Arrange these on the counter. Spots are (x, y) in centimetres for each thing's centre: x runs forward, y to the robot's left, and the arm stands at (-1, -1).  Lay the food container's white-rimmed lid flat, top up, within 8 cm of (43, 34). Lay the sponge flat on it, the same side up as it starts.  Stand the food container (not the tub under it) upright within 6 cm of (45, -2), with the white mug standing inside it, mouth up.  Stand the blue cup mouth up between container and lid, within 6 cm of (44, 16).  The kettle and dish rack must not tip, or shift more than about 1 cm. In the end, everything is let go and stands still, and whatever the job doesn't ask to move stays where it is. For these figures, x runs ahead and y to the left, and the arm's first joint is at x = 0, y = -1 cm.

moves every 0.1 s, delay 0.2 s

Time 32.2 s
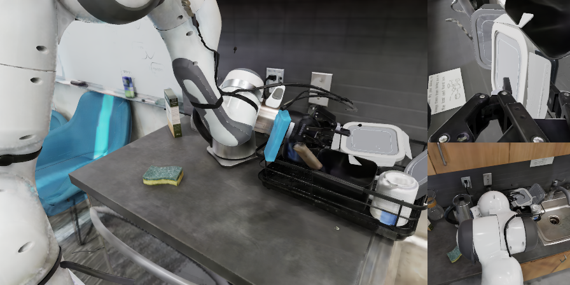C527 R576588413593525474482595527042e458496357

hold
hold
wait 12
R499499500500500499460
R499499500500500499460
R499500499500500499460
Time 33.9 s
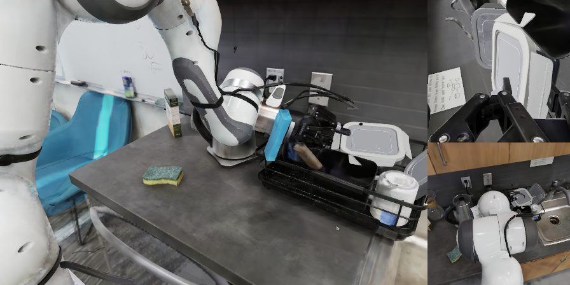C527 R576588413593525474482595527041e458496356

R499500499500500499475
R499500499500500499483
R499500499500500499483
R499500499500500499483
hold
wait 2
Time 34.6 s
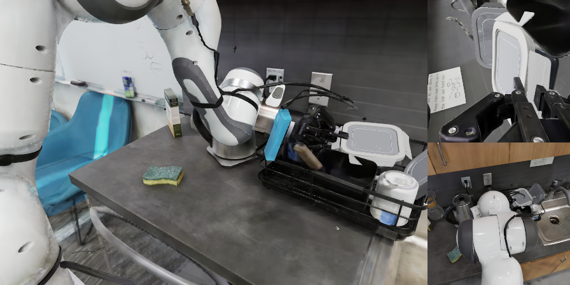C527 R576588413593525474482595526017e458496357

hold
hold
hold
hold
hold
